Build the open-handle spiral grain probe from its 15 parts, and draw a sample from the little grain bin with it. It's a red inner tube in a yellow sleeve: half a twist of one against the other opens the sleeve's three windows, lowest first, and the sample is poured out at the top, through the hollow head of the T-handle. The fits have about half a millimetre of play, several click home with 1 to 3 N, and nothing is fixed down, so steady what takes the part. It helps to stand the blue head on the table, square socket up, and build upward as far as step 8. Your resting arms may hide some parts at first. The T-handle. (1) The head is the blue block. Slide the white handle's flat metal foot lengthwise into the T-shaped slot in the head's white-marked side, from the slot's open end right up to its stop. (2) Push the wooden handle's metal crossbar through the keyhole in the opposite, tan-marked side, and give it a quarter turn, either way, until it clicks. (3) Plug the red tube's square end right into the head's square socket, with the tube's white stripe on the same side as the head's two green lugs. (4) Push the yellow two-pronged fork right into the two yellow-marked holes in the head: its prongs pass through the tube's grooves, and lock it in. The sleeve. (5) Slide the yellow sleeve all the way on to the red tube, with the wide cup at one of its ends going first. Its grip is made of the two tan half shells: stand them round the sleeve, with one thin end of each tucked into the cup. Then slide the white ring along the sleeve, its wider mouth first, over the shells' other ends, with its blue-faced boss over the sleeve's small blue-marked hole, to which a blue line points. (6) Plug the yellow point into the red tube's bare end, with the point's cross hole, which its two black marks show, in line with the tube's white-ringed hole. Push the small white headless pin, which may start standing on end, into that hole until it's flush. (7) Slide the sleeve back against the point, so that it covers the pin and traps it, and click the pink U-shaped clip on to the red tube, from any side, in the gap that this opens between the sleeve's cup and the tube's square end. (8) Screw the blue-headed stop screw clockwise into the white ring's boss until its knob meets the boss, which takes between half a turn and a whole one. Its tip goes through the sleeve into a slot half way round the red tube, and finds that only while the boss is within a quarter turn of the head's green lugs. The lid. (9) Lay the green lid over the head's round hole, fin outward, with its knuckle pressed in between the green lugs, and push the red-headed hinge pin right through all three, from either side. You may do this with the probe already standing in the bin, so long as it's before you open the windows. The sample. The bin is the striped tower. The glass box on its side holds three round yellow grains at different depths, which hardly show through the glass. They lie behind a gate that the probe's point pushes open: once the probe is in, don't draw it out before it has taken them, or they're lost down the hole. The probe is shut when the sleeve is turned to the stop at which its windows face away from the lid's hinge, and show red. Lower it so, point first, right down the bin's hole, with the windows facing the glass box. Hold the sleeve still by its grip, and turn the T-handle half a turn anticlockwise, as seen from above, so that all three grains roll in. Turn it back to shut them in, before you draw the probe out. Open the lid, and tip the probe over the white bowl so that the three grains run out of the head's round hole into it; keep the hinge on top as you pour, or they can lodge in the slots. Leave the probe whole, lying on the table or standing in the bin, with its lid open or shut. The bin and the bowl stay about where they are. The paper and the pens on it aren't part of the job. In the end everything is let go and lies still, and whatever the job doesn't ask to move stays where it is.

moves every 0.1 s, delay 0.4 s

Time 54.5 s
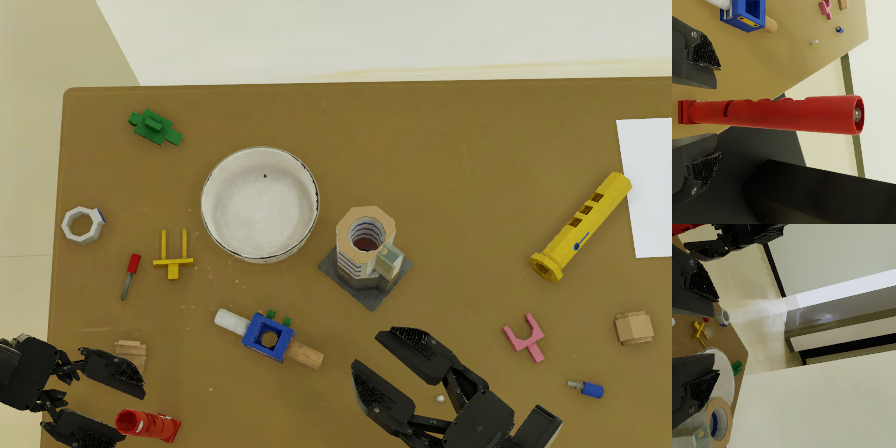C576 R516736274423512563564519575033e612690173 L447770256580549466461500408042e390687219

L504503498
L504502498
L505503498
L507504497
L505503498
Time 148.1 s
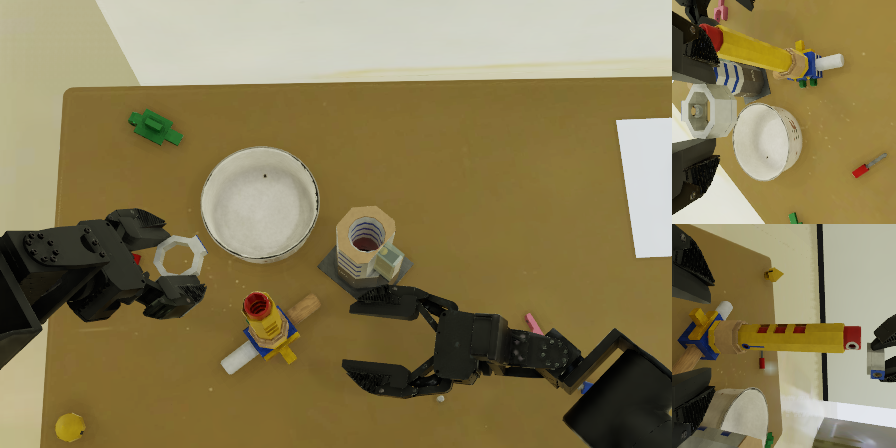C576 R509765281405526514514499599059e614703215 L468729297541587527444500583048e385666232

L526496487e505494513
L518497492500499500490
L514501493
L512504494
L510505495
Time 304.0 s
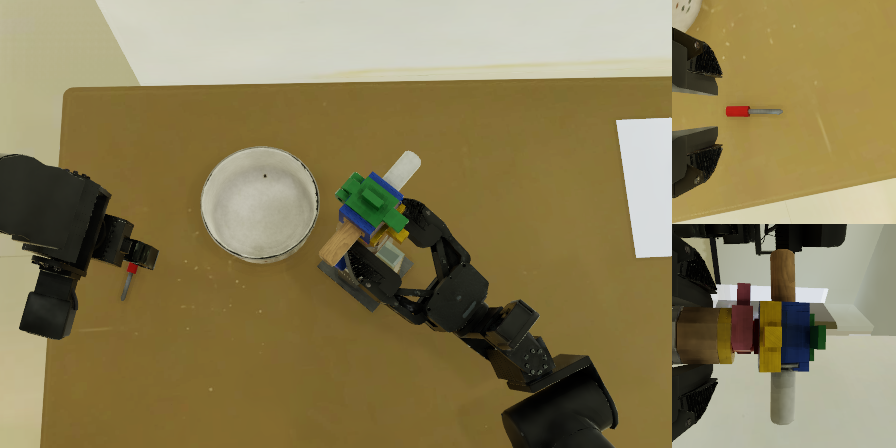C576 R515743313425474561563499578047e592717216 L438780311503600509404500527030e404682248

L501512500
L501510500
L501506499
L500505500
L500507500
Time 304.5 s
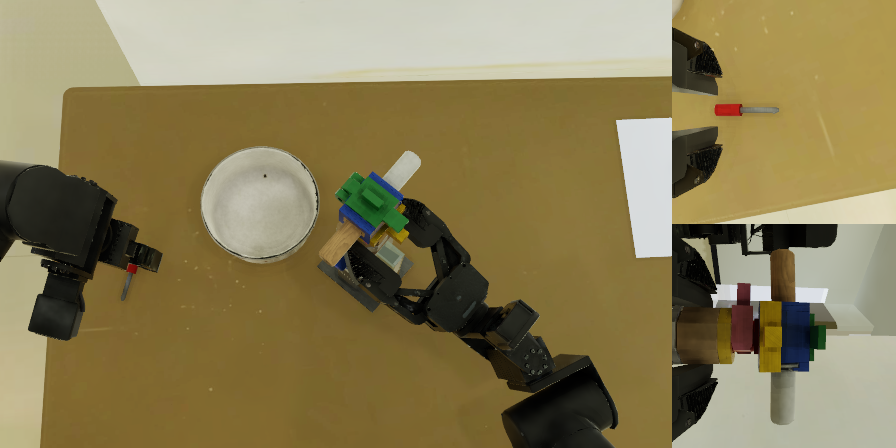C576 R515743313425474561563499578047e592717216 L437787312503600509404500527030e407684249

L501508500
L501506500
L501504500
L500504500
L501503500
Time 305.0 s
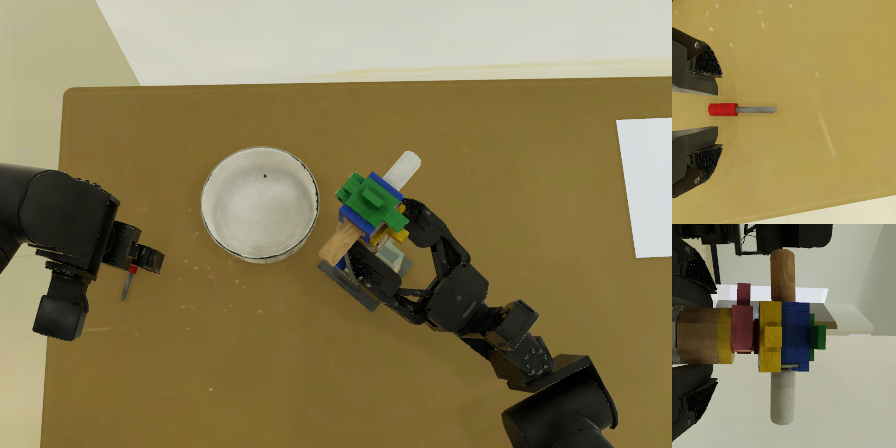C576 R515743313425474561563499578047e592717216 L437791312503600509404500527030e408685250

hold
L501501499500500500470
L500501499500500500470
L500501499500500499480
L501500500500500499489
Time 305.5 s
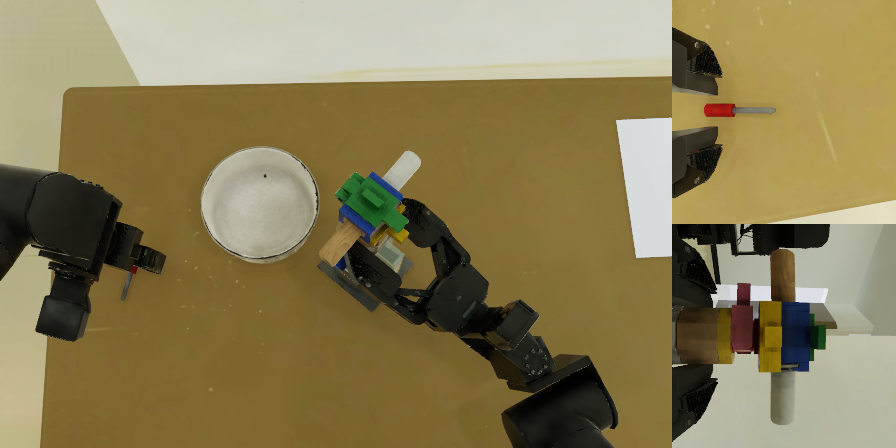C576 R515743313425474561563499578047e592717216 L438792312503600508404500527030e409685250

L501500500500500500489
L500501500500500500489
L501501499
hold
hold
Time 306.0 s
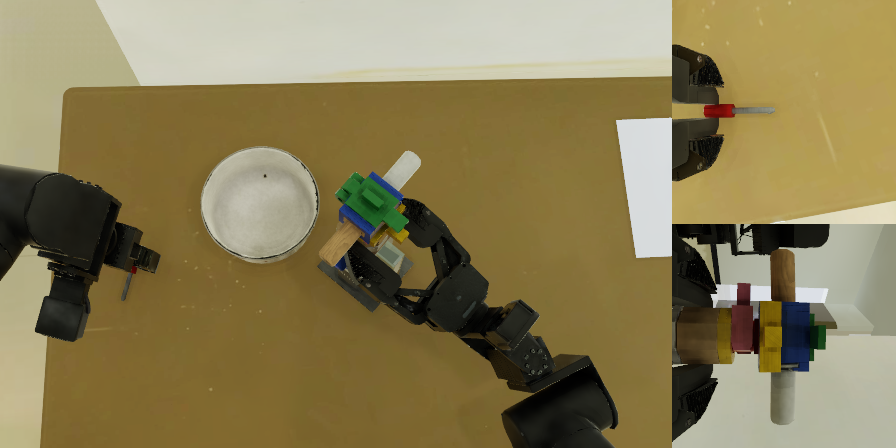C576 R515743313425474561563499578047e592717216 L438792312503600508404501527012e408685250

hold
L500487499
L500474499
L499473503500495500490
L499479503500490500490
L499490499499486499490
L497497498499483499490
L497500498499482499490
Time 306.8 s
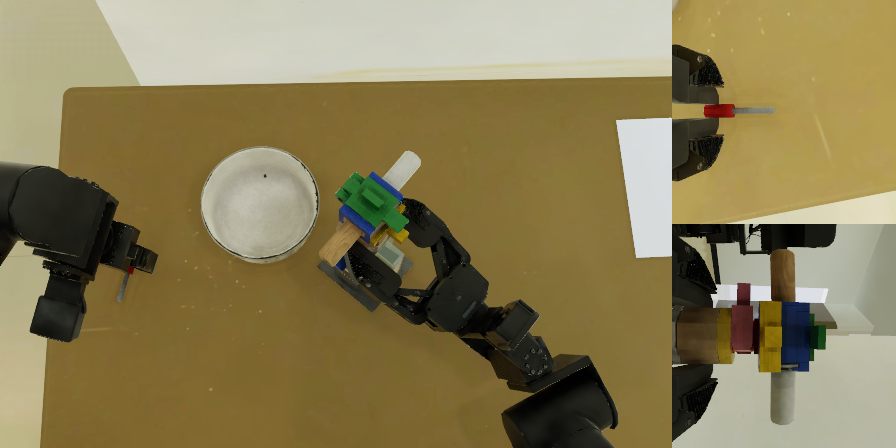C576 R515743313425474561563499578047e592717216 L438786311502600508403500525012e407684249

L497501498499482499490
L497502497499481499490
L497502496499481499490
L497502496499482500490
L497502497500482500490
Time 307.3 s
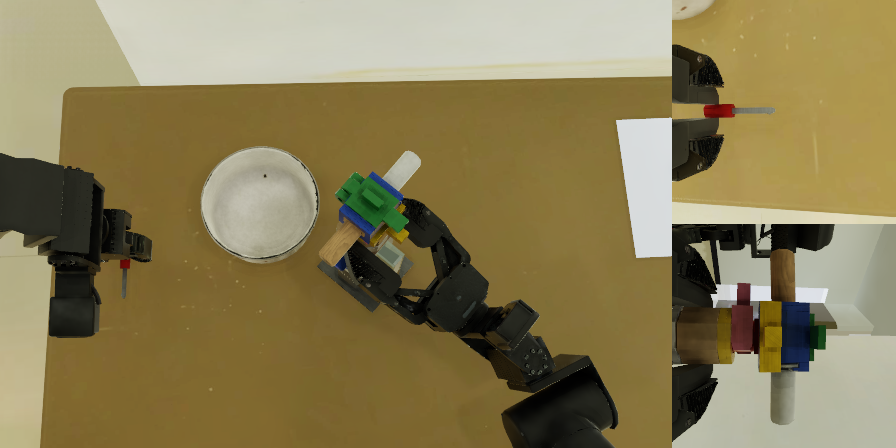C576 R515743313425474561563499578047e592717216 L437782311501600507400501498012e404686246

L497502497500482499490
L496503496499482500490
L496503497499481500490
L498503497500481500490
L496503496500482500490
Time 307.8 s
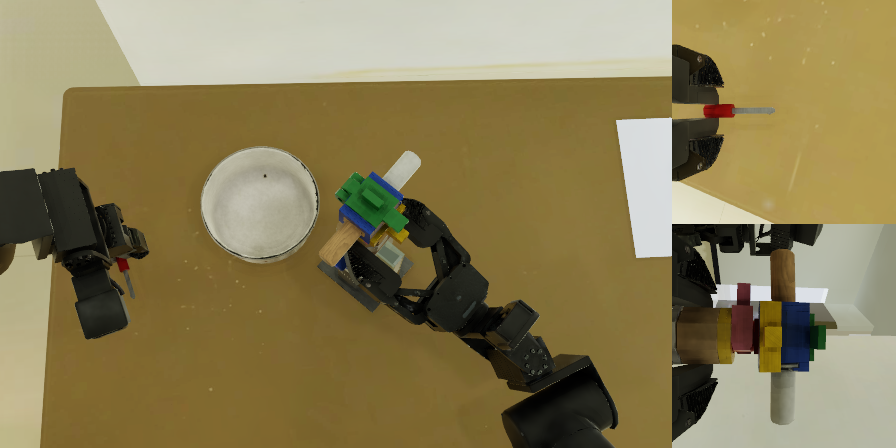C576 R515743313425474561563499578047e592717216 L435783310499600506407501464012e403690239

L497503496500482500490
L496504497500482500490
L498504497500482500490
L498504497500482500490
L499504497500482500490
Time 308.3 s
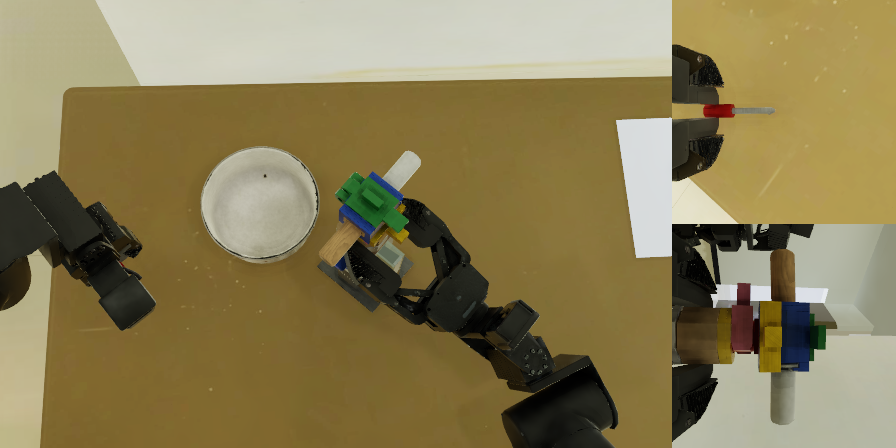C576 R515743313425474561563499578047e592717216 L433784309496600504424500435012e402694234

L498504497500482501490
L499504498501482501490
L499504498501482500490
L499505498501482500490
L499506499501487501490
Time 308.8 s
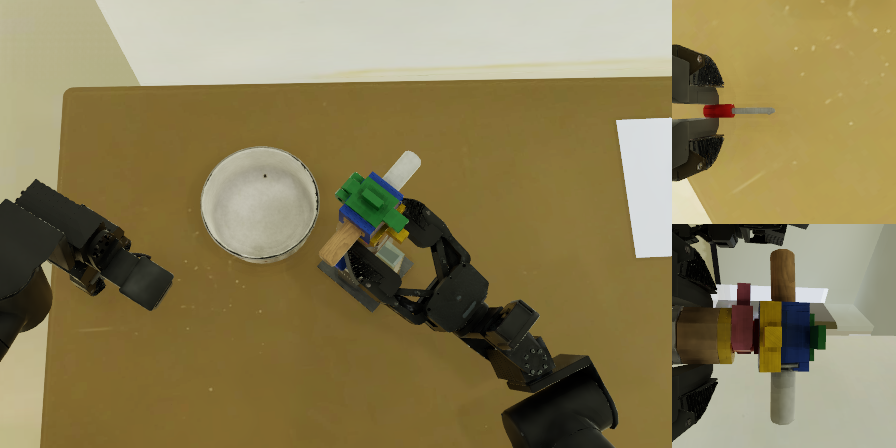C576 R515743313425474561563499578047e592717216 L430786307494600503451499413012e404698230

L501507499500492500490
L500507500500493500490
L499507501500495501490
L500507501
L500506501
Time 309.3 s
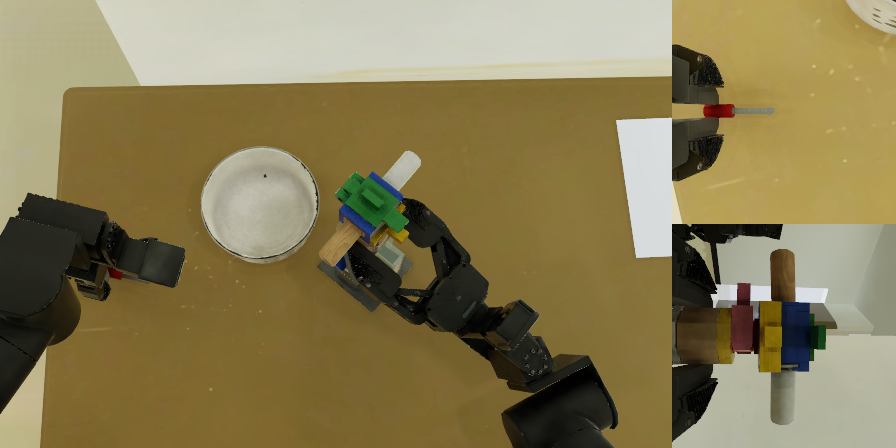C576 R515743313425474561563499578047e592717216 L430789306492600502477500403012e407702227

L499503501
hold
hold
hold
L500500501501500500517
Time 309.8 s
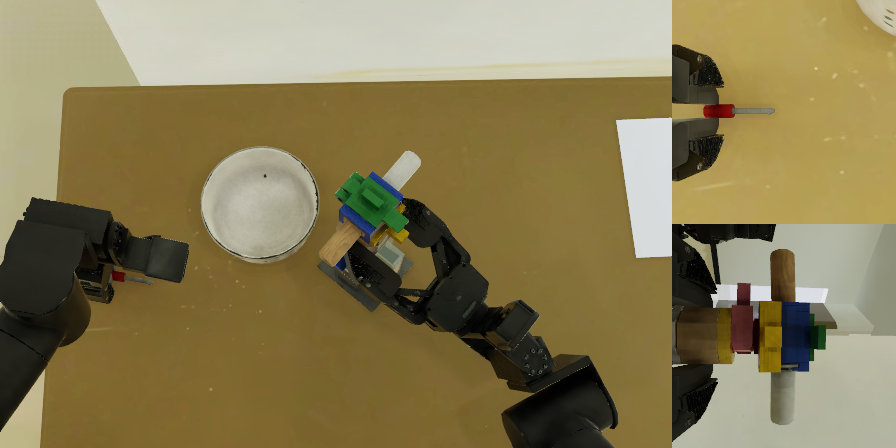C576 R515743313425474561563499578047e592717216 L429792306492600501483500401012e410704228

L500500501501500500517
L499499500500500500514
L499499500500500500506
hold
hold
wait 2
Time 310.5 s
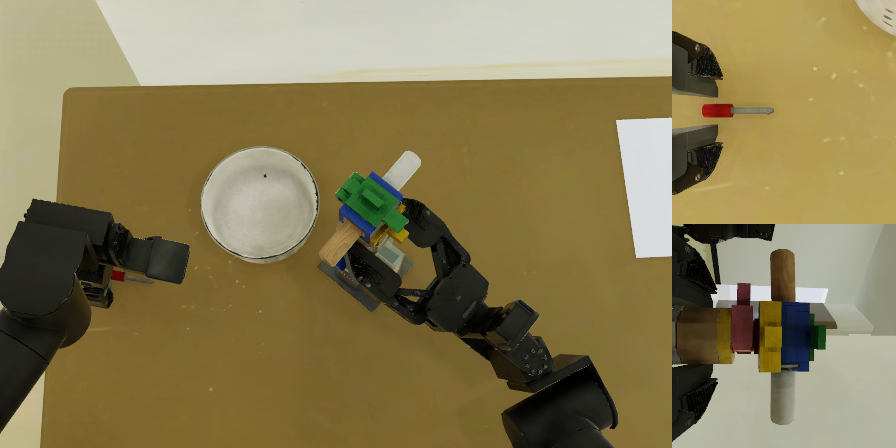C576 R515743313425474561563499578047e592717216 L430792306492600502483500402027e410704228

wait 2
L500500500499500493500
L500500500498500486500
L495500501498499484500
L496500501498499484500
L497499502498499485500
L497499502498499485500
L497499502498499485500
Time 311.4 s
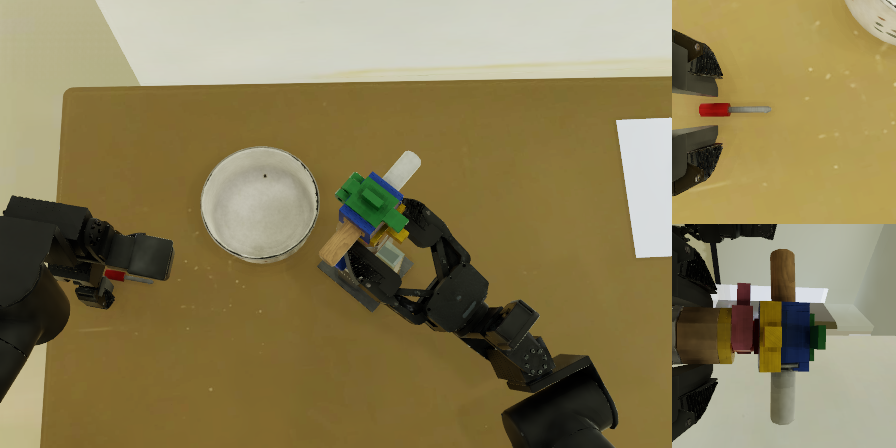C576 R515743313425474561563499578047e592717216 L431792306505600499482500402028e408703228

L498500502499499485500
L499500503499499489500
L499500503499499493500
L501498503500500497500
hold
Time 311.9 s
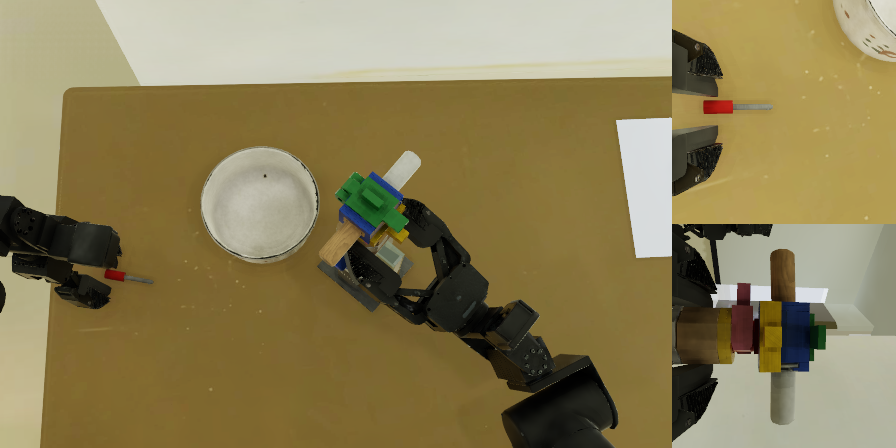C576 R515743313425474561563499578047e592717216 L430792305534594494482500402028e406700231

hold
hold
hold
hold
L499500501500499500500
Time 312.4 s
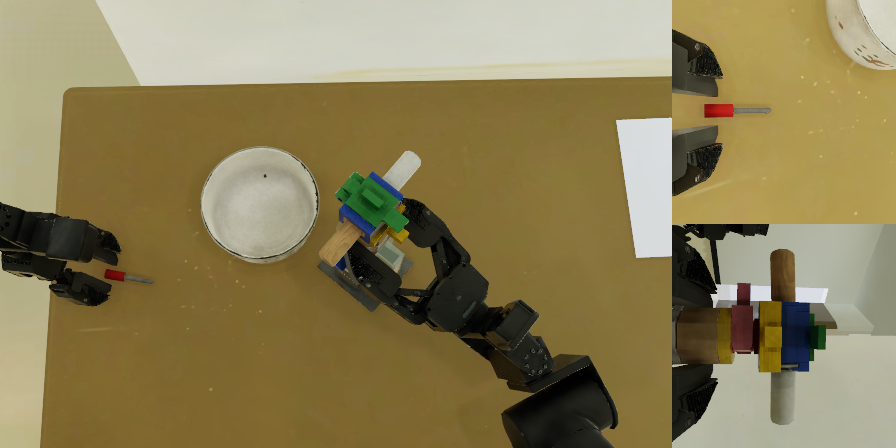C576 R515743313425474561563499578047e592717216 L430792306542591493482501402028e408699234

L499500501500499500472
L499500500500499500472
L500500500500500500481
L500500500500500500489
L500500500500500500489
L501500500500500500489
hold
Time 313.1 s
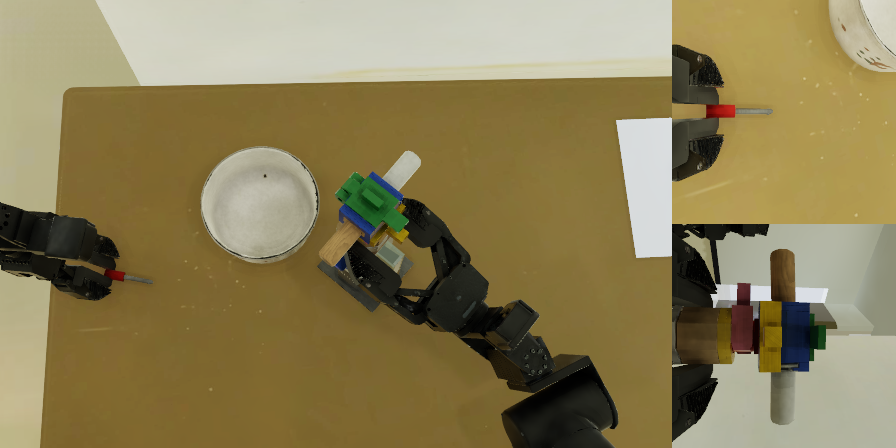C576 R515743313425474561563499578047e592717216 L429792306541591494483501401012e408699234

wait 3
L500487500
L501472500499499499490
L504466501498496497490
L508468499497494495490
L513471497494491492490
L515472496492488491490
